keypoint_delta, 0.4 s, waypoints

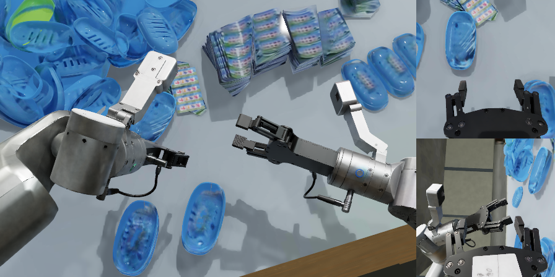R 55 683 357, -93 -4 36, -2 100 8, 69. L -80 720 350, 19 87 45, 93 0 -38, 69. Camera 816, 0 89 45, 100 0 0

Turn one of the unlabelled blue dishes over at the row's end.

R500500500500496499500505500 L461525560510499490508498507
